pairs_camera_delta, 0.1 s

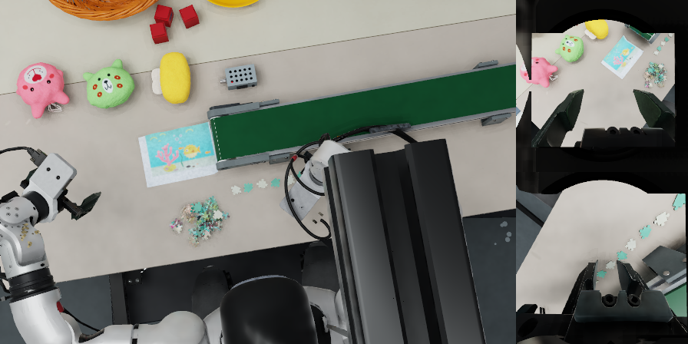R 108 20 1218, -5 19 98, -79 -61 8, 29. L -306 15 1097, 41 -36 84, 77 63 -11, 76. Camera 1240, 0 -16 -99

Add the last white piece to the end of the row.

R: position x=-65 y=+19 z=-5 rotation rx=+0.0 ry=-0.8 rz=+1.1 | L: position x=+0 y=+0 z=+0 rotation rx=-0.1 ry=+0.0 rz=-0.1 grip=-1
